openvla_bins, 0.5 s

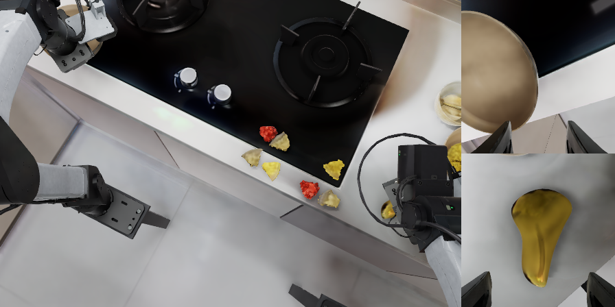R 350 97 695, 43 6 90, 37 90 -24, 69. L -323 -215 771, -10 -5 99, 53 84 10, 40. Camera 813, 0 -24 -97

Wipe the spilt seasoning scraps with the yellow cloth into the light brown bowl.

123 129 139 128 131 140 176 121 129 140 127 123 136 104
